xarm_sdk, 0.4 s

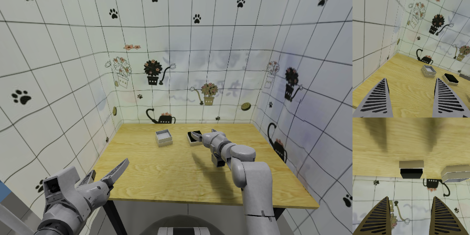R 485 -110 134, 92 19 -35, -20 98 0, 106. L 218 265 184, 94 2 -34, 13 -94 31, 118. Base. Camera -122 26 596, 86 0 -52, 0 -100 -1
right.set_servo_cartesian([485.2, -110.1, 134.5, 180.0, 69.3, -168.3])
right.set_gripper_position(753)
left.set_servo_cartesian([217.8, 264.6, 184.5, 138.4, -62.6, 45.9])
left.set_gripper_position(839)
base.move(0.0, 0.0, 0.0)

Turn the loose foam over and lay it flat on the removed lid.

finish()
